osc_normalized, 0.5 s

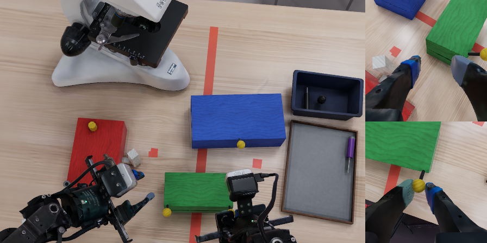R 167 -64 78, 37 20 -91, 30 -95 -9, 15. L 205 98 83, 46 -69 -56, -83 -55 0, 35. Camera 37 13 890, 35 3 -94, 9 -100 0

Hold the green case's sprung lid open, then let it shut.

[-0.003, -0.001, -0.013, -0.003, 0.019, -0.001, 0.31, 0.000, 0.000, 0.000, 0.000, 0.000, 0.000, 0.27]
